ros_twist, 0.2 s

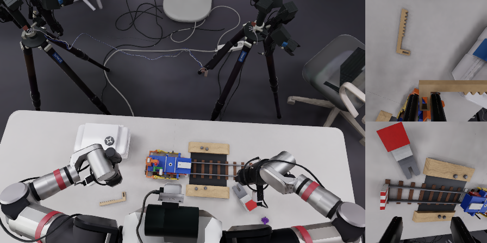R 262 -278 194, 1 27 -96, -21 94 26, 60. L 250 277 189, 0 2 -100, 88 47 1, 14. Camera 46 -34 1358, 37 2 -93, 5 -100 -1

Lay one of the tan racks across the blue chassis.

right_twist: {linear: {x: 0.000, y: 0.000, z: 0.000}, angular: {x: 0.00, y: 0.00, z: 0.00}}
right_gripper: {position: 0.061}
left_twist: {linear: {x: 0.019, y: -0.263, z: -0.003}, angular: {x: -0.01, y: 0.02, z: -0.62}}
left_gripper: {position: 0.000}
